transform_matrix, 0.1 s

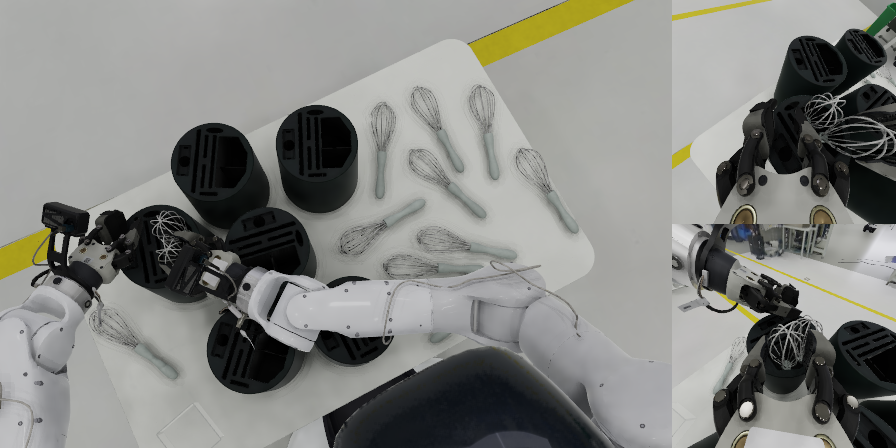R 485 209 258, 76 62 -19, 64 -76 6, 48. L 566 260 239, 58 -68 -45, -66 -71 23, 22. Camera 225 34 1227, 19 -9 -98, -42 -91 0
right matrix: 0.111 0.644 0.757 0.485 0.168 -0.763 0.625 0.209 0.980 0.058 -0.193 0.258; gripper: 0.048
left matrix: 0.481 -0.661 0.576 0.566 -0.167 -0.714 -0.680 0.260 0.861 0.231 -0.454 0.239; gripper: 0.022

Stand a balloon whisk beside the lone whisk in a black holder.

right matrix: 0.118 0.644 0.756 0.485 0.172 -0.763 0.623 0.210 0.978 0.057 -0.201 0.249; gripper: 0.006
left matrix: 0.490 -0.659 0.570 0.564 -0.176 -0.715 -0.676 0.261 0.854 0.231 -0.467 0.233
